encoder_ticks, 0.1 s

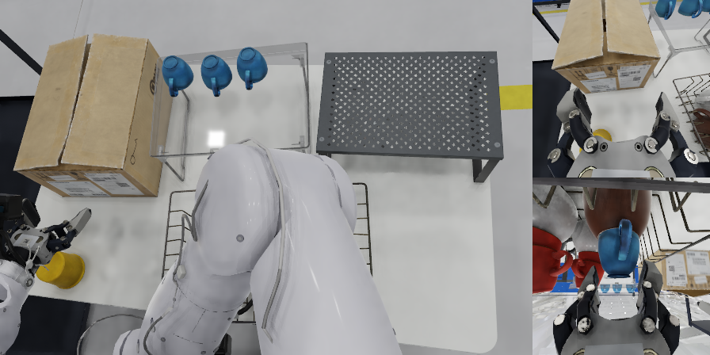R joints 21 -107 -48 -102 -63 -36 69, 290 49 116, 61 4 -79, -7 100 0, 64. L joints 101 -72 -102 -120 72 -8 -20, 381 318 183, 90 -9 -42, -10 -99 0, 106. Camera 155 -209 887, 36 19 -91, 6 -98 -18
2290,827,1501,883,1326,1638,2831,64,3197,1225,885,685,2865,1962,1826,106

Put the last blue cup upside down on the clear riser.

2232,820,1475,895,1302,1643,2899,62,3197,1225,885,685,2865,1962,1826,106
